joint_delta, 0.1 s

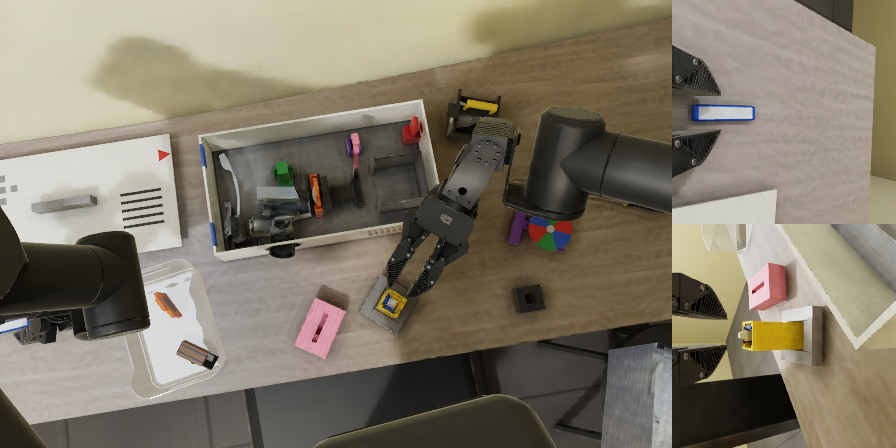R joints 108 -128 -77 -100 152 17 -68, 239 -78 130, -60 49 -63, -64 -77 1, 25. L joints 82 148 17 -102 -116 -65 0, 283 540 23, -6 70 -71, 100 8 0, 33. Camera 202 34 990, 16 -3 -99, -16 -99 0

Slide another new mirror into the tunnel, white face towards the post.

R492505496495493499493499 L502498497503497504501499
